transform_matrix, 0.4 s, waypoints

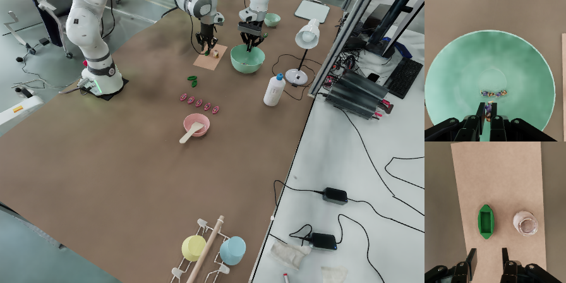R 310 -20 52, 0 -2 -100, 100 4 0, 37. L 565 15 130, -1 -1 -100, -100 -2 1, 11. Camera 861 -1142 883, -21 53 -82, 89 45 6
right matrix: -0.038 0.999 -0.002 0.310 0.999 0.038 -0.019 -0.020 -0.019 -0.003 -1.000 0.052; gripper: 0.037
left matrix: 0.020 -1.000 -0.006 0.565 -1.000 -0.020 -0.009 0.015 0.009 0.006 -1.000 0.130; gripper: 0.011

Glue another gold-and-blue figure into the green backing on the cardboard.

right matrix: -0.098 0.995 -0.002 0.334 0.995 0.098 0.001 -0.123 0.001 -0.002 -1.000 0.057
left matrix: 0.016 -1.000 -0.007 0.557 -1.000 -0.016 -0.005 0.016 0.005 0.007 -1.000 0.130; gripper: 0.000
